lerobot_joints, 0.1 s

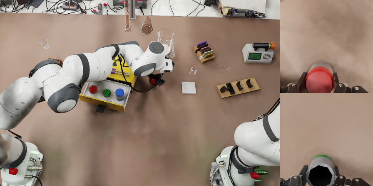R joints -22 28 -22 -124 23 149 -93, 399 -918 41, 0 0 -100, 52 -86 0, 47. L joints -55 60 -4 -63 7 127 -16, 435 -127 39, 5 -5 -100, -69 -72 0, 47. Camera -198 -30 1184, 44 -1 -90, 2 -100 2
{"right_j1.pos": -21.9, "right_j2.pos": 28.3, "right_j3.pos": -21.6, "right_j4.pos": -124.3, "right_j5.pos": 23.3, "right_j6.pos": 149.2, "right_j7.pos": -93.5, "right_grip.pos": 53, "left_j1.pos": -54.7, "left_j2.pos": 60.1, "left_j3.pos": -4.5, "left_j4.pos": -63.5, "left_j5.pos": 6.8, "left_j6.pos": 127.0, "left_j7.pos": -16.4, "left_grip.pos": 53}

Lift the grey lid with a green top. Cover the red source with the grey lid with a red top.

{"right_j1.pos": -21.7, "right_j2.pos": 28.4, "right_j3.pos": -21.7, "right_j4.pos": -124.3, "right_j5.pos": 23.3, "right_j6.pos": 149.2, "right_j7.pos": -93.5, "right_grip.pos": 7, "left_j1.pos": -54.7, "left_j2.pos": 59.8, "left_j3.pos": -4.4, "left_j4.pos": -64.1, "left_j5.pos": 6.8, "left_j6.pos": 127.4, "left_j7.pos": -16.5, "left_grip.pos": 7}
